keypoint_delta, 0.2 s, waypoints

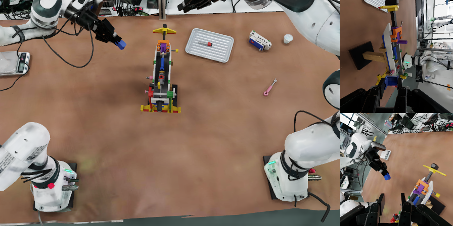R 54 721 785, -78 62 3, 56 68 46, 36. L -224 876 763, 81 47 -36, 45 -88 -14, 29. Camera 1221, 0 90 43, 100 0 0

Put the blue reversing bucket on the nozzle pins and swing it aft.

R514507525492482491495499475 L467525495493490486523441472
